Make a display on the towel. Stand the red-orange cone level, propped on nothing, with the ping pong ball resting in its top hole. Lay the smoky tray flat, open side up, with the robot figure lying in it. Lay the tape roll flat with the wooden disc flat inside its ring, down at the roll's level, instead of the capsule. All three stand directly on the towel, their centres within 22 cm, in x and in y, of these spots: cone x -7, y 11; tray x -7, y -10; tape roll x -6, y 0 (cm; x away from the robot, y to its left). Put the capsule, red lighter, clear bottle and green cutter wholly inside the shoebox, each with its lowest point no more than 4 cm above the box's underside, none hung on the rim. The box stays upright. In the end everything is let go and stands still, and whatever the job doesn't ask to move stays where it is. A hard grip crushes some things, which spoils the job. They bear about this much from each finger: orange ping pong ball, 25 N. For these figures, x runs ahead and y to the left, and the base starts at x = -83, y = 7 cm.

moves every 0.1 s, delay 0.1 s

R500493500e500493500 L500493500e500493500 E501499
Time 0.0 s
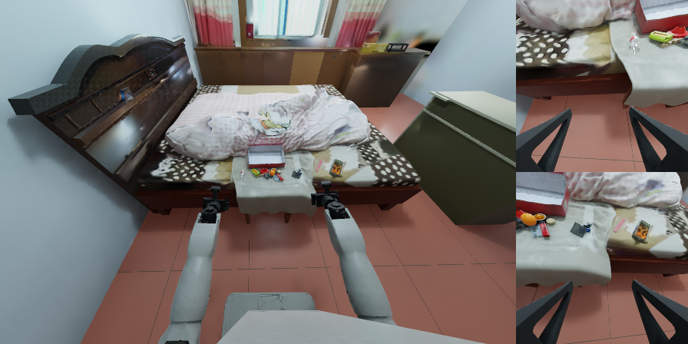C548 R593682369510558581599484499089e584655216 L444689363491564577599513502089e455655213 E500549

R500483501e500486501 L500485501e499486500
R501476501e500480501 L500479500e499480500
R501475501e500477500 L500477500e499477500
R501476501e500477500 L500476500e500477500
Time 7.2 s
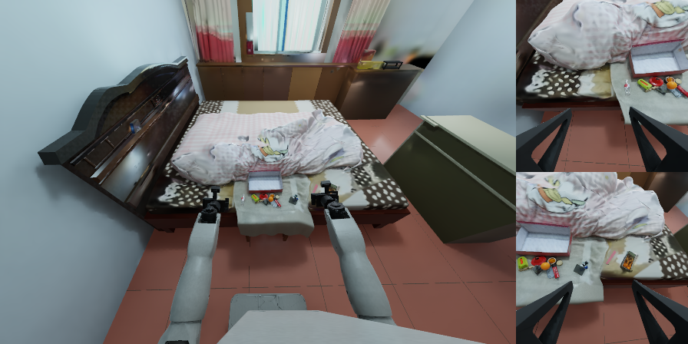C549 R587680366511558581599484498089e576655214 L438688363491564577599513501089e448655212 E500549

B519497500
B520498500
B520498500
B520498500
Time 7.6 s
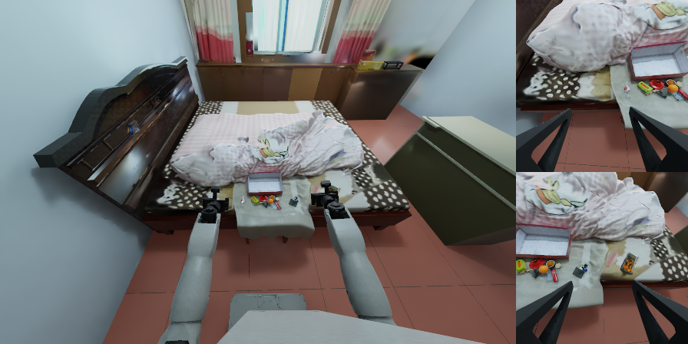C549 R585679366510558581599484499089e576653213 L436686360490564577599513502089e447654210 E500549

B520498500
B520497500
B520497500
B520497500
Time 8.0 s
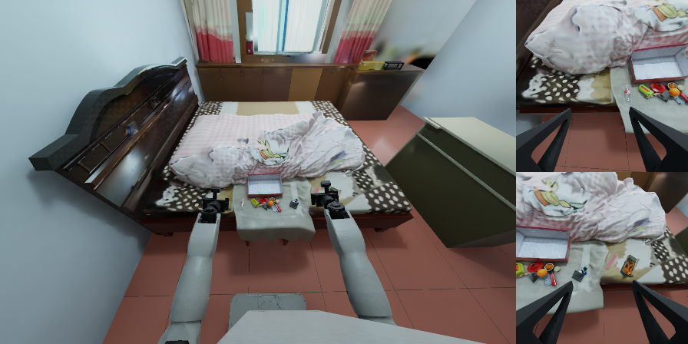C548 R585678366510558581599484499089e576652213 L436685360490564577599513502089e448653210 E500549

B520497500
B520498500
B520498500
B520498500
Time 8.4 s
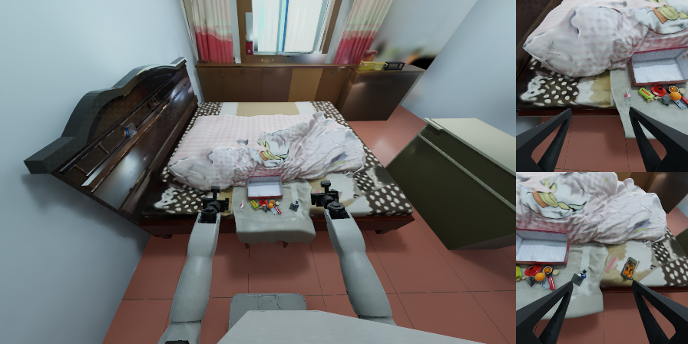C550 R588682366510558581599484500089e580656214 L439689360490564576599513503089e451656210 E500549

B520498500
B520497500
B520497500
B520497500
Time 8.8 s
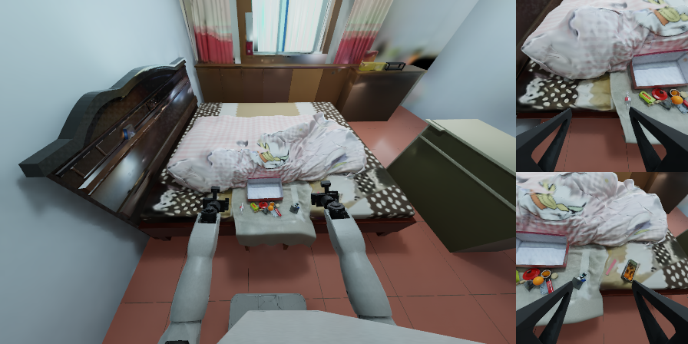C549 R594680366511558581599484499089e584655214 L445688361491564577599513501089e455655211 E500549

B520498500
B520498500
B520498500
B520497500
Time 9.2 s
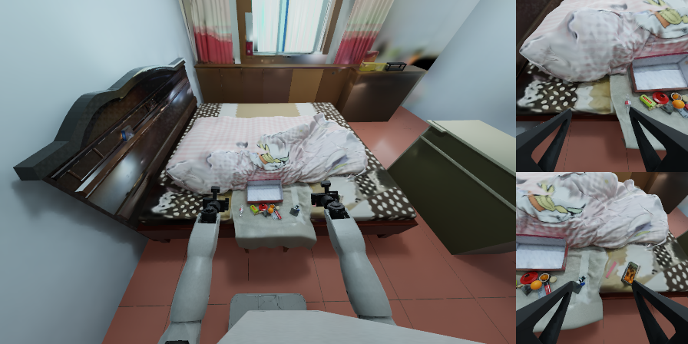C550 R590681365509558581599484500089e582655212 L441688358490564576599513503089e454655208 E500549

B520497500
B520497500
B520498500
B520498500
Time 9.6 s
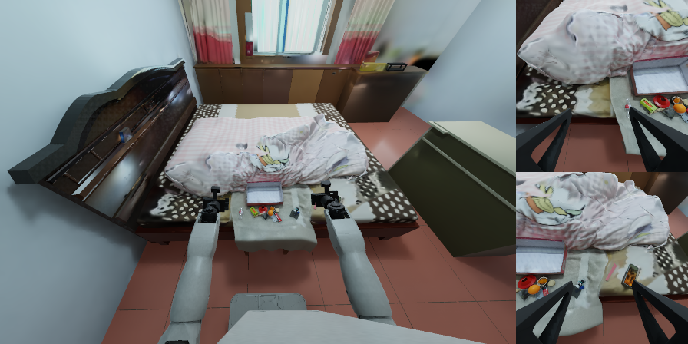C549 R591677364511558581599484499089e581651212 L442684359491564577599513501089e453651209 E500549

B520498500
B520498500
B520497500
B520497500
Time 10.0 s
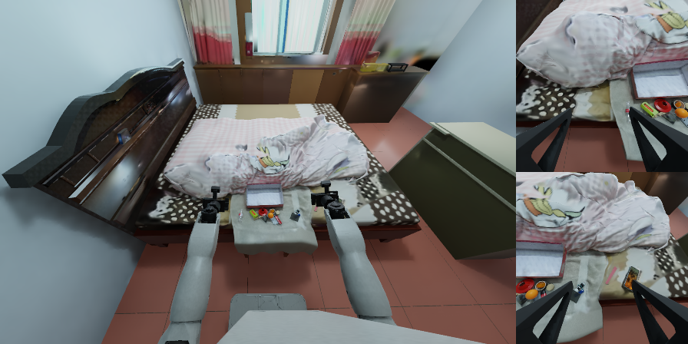C548 R590680367510558581599484500089e582654214 L441687361490564576599513502089e454654210 E500549

B520497500
B520497500
B520498500
B520498500
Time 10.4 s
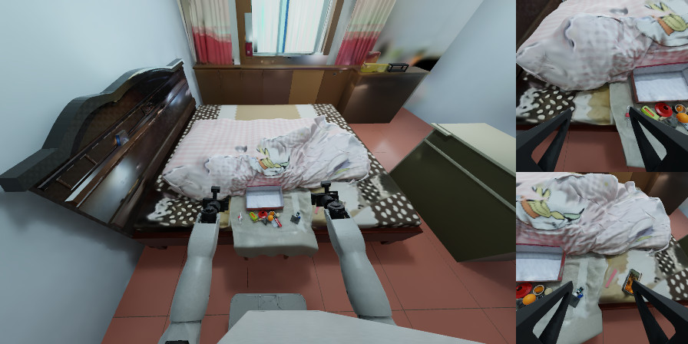C549 R589683363510558581599484499089e580657210 L440690357490564577599513502089e452657206 E500549

B520498500
B520498500
B520497500
B520497500
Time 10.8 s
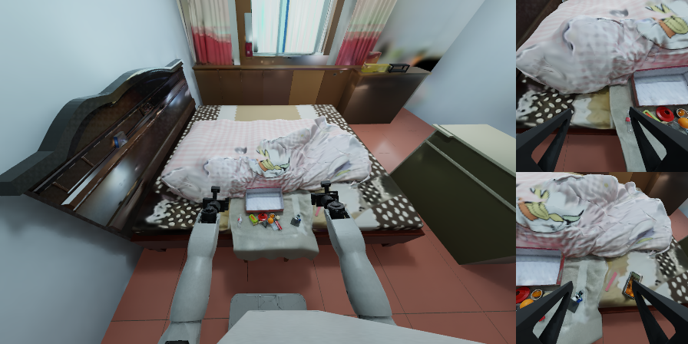C548 R590679367510558581599484499089e581653214 L441686361490564577599513502089e453653210 E500549

B520497500
B520497500
B520498500
B519498500
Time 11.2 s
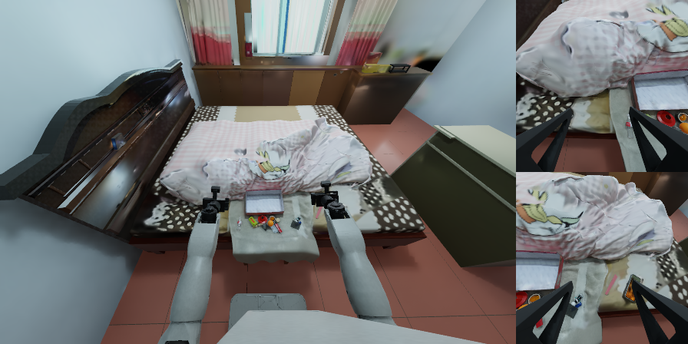C549 R587678366511558581599484499089e576653214 L438686362491564577599513501089e448653211 E500549

B519498500
B519498500
B520497500
B520497500
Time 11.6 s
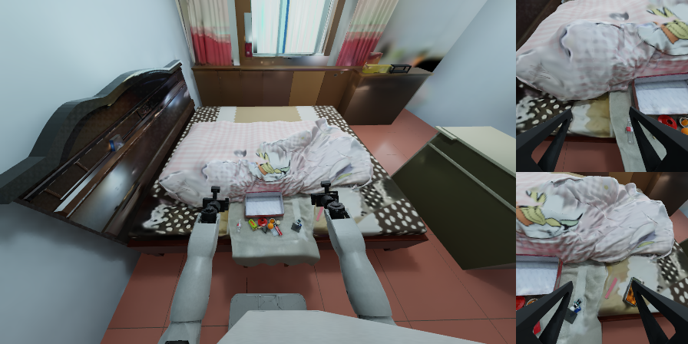C549 R590679366510558581599484500089e582653213 L441686360490564576599513502089e454654209 E500549

B520497500
B520498500
B520498500
B520498500
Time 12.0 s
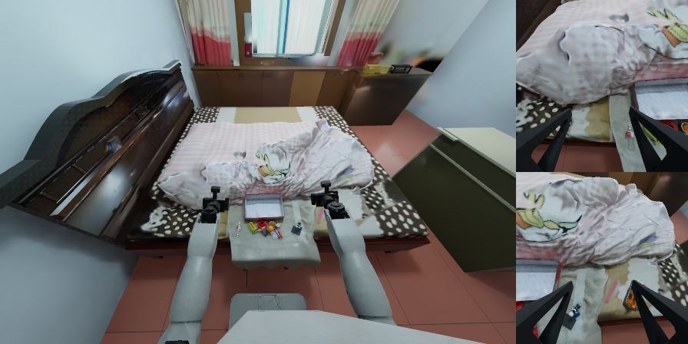C548 R590679367511558581599484499089e580653215 L441686362491564577599513501089e452653212 E500549

B520498500
B520497500
B520497500
B520497500
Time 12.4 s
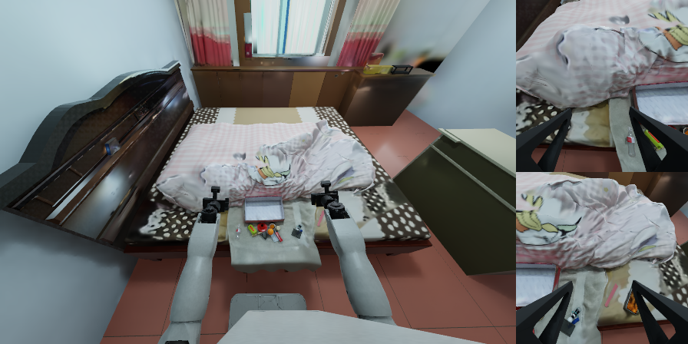C548 R587681368510558581599484499089e578656215 L438689362491564577599513502089e449656212 E500549

B520497500
B520498500
B520498500
B515498500
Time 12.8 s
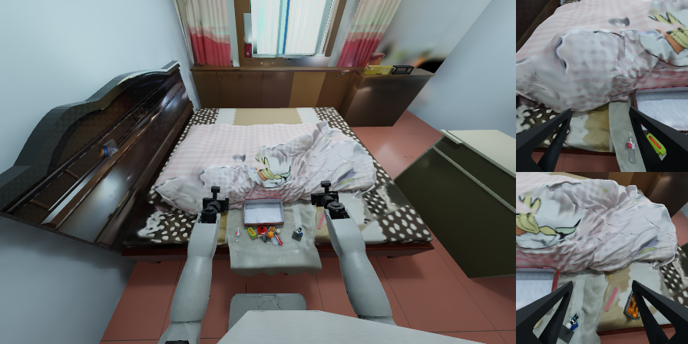C549 R589679365510558581599484499089e580653212 L440686360491564577599513502089e451653209 E500549

B510498500
B505498500
hold
hold
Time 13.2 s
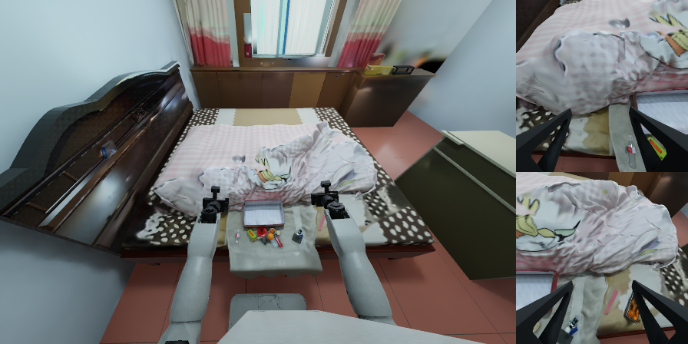C549 R589678366510558581599484499089e580652213 L440685361490564577599513502089e452652210 E500549

hold
R494506493498500501500 L506504493498500499500
R488513485496500501500 L512511487496500499500
R482520478494500502500 L518517481495500498500
R477525474492500503500 L523521477494500498500
R477526474492501503500 L524521475493500498500
